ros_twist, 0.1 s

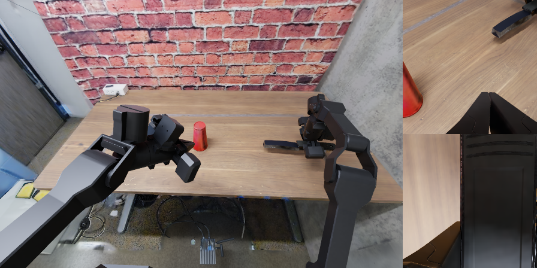R 499 -427 63, 17 -27 -95, -97 10 -20, 31. L 317 55 273, 59 -65 -48, -74 -67 0, 0. Camera 17 12 637, 69 3 -73, 3 -100 -1

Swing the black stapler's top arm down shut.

right_twist: {linear: {x: 0.048, y: 0.045, z: 0.000}, angular: {x: 0.00, y: -0.21, z: 0.13}}
right_gripper: {position: 0.000}
left_twist: {linear: {x: 0.000, y: 0.000, z: 0.000}, angular: {x: 0.00, y: 0.00, z: 0.00}}
left_gripper: {position: 0.000}
